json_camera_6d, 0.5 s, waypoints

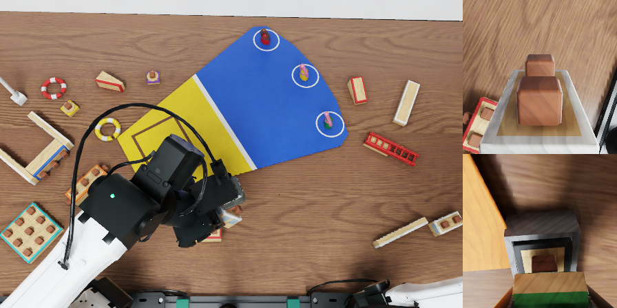R 615 247 828, 8 57 82, 97 -25 8, 31. L -28 112 695, 52 26 81, 39 78 -50, 31. Camera 893, 3 -36 -93
{"right": {"position": [0.615, 0.247, 0.828], "rotation": [-0.248, -0.786, 0.567, 0.966, -0.247, 0.080], "gripper": 0.031}, "left": {"position": [-0.028, 0.112, 0.695], "rotation": [0.760, -0.575, -0.302, 0.390, 0.776, -0.496], "gripper": 0.031}}

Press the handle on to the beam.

{"right": {"position": [0.616, 0.246, 0.830], "rotation": [-0.257, -0.785, 0.563, 0.964, -0.252, 0.090], "gripper": 0.000}, "left": {"position": [-0.028, 0.112, 0.695], "rotation": [0.760, -0.576, -0.302, 0.390, 0.775, -0.497], "gripper": 0.000}}
